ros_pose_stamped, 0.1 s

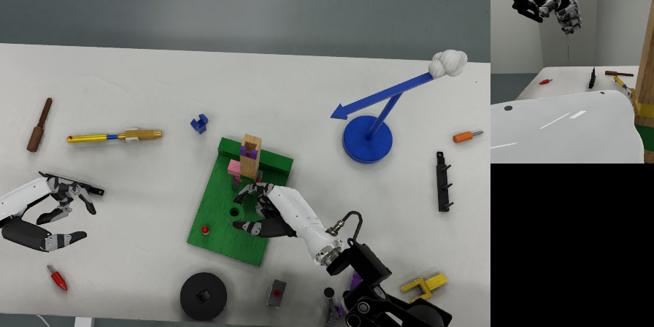R 370 35 107, -6 100 -7, 100 5 -2, 32, tips -42 127 184, -42 178 195, -48 131 147, -67 136 137, -87 143 129. L 317 245 226, -24 -95 -18, 97 -25 2, 27, tips 18 110 196, 16 172 199, 28 130 154, 49 134 148, 71 139 144. Camera 195 9 956, 30 2 -96, 6 -100 0
right_pose: {position: {x: 0.3696, y: 0.0350, z: 0.1070}, orientation: {x: -0.509, y: -0.526, z: -0.462, w: 0.501}}
right_gripper: {position: 0.0321}
right_thumb: {thumb_x: -0.0421, thumb_y: 0.1274, thumb_z: 0.1844}
right_index: {index_x: -0.0419, index_y: 0.1781, index_z: 0.1954}
right_middle: {middle_x: -0.0476, middle_y: 0.1312, middle_z: 0.1472}
right_ring: {ring_x: -0.0674, ring_y: 0.1356, ring_z: 0.1371}
right_little: {little_x: -0.0873, little_y: 0.1431, little_z: 0.1295}
left_pose: {position: {x: 0.3166, y: 0.2454, z: 0.2260}, orientation: {x: 0.613, y: 0.465, z: -0.500, w: 0.397}}
left_gripper: {position: 0.0275}
left_thumb: {thumb_x: 0.0177, thumb_y: 0.1104, thumb_z: 0.1957}
left_index: {index_x: 0.0165, index_y: 0.1725, index_z: 0.1995}
left_middle: {middle_x: 0.0276, middle_y: 0.1296, middle_z: 0.1539}
left_ring: {ring_x: 0.0491, ring_y: 0.1336, ring_z: 0.1484}
left_little: {little_x: 0.0707, little_y: 0.1388, little_z: 0.1444}

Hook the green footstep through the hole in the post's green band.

right_pose: {position: {x: 0.3706, y: 0.0330, z: 0.1001}, orientation: {x: -0.510, y: -0.533, z: -0.465, w: 0.489}}
right_gripper: {position: 0.0000}
right_thumb: {thumb_x: -0.0422, thumb_y: 0.1273, thumb_z: 0.1844}
right_index: {index_x: -0.0419, index_y: 0.1782, index_z: 0.1954}
left_pose: {position: {x: 0.3165, y: 0.2453, z: 0.2258}, orientation: {x: 0.613, y: 0.465, z: -0.500, w: 0.396}}
left_gripper: {position: 0.0337}
left_thumb: {thumb_x: 0.0177, thumb_y: 0.1107, thumb_z: 0.1957}
left_index: {index_x: 0.0165, index_y: 0.1724, index_z: 0.1995}
